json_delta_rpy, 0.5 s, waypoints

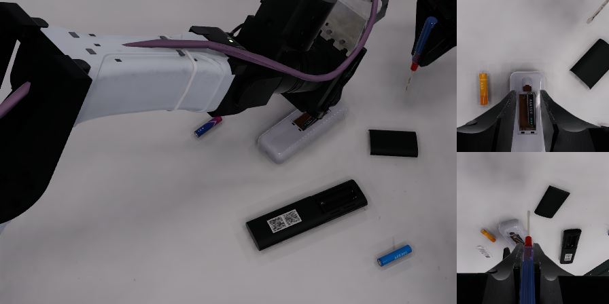R 376 -249 127, -2 -2 -100, -96 -29 2, 13. L 371 -133 65, 51 -63 -59, -78 -63 0, 27. Camera -124 7 696, 53 -1 -85, -2 -100 0

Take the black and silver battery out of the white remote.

{"right": {"position": {"x": -0.1, "y": 0.0, "z": 0.2}, "grip": 0.00}, "left": {"position": {"x": -5.0, "y": 1.0, "z": -24.0}, "rotation": {"roll": 1.9, "pitch": 1.7, "yaw": 1.4}, "grip": 0.25}}
